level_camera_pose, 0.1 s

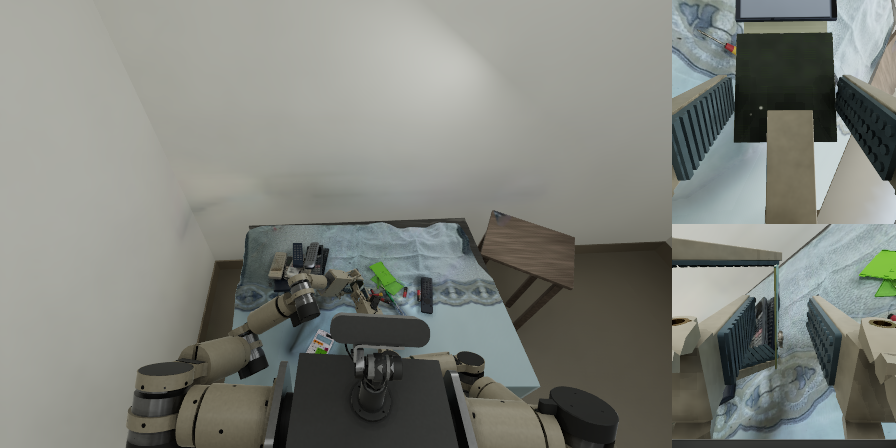R 100 997 569, -19 38 91, 78 62 -10, 30. L 85 999 589, 57 72 39, 60 -69 41, 56. Camera 1183, 1 75 66, 100 -2 0
R525749392481538591578562490030 L521750397557572539560431541056

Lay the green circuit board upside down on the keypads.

R525749392481538591578562490026 L521750397557572539560431541052
